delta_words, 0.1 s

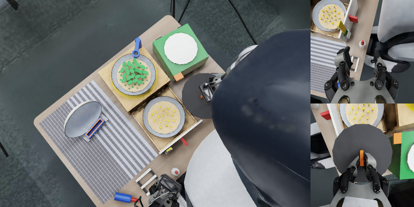R 205 1007 245, -49 84 -22, -42 0 91, 10. L 57 1001 -96, 40 70 59, 82 0 -57, 65. Camera 1134, 0 98 20, 100 0 0

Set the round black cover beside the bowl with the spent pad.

R right 35 down 2 away 19 tipaway 1 ccw 4 tipright 1 close 10 L open 1
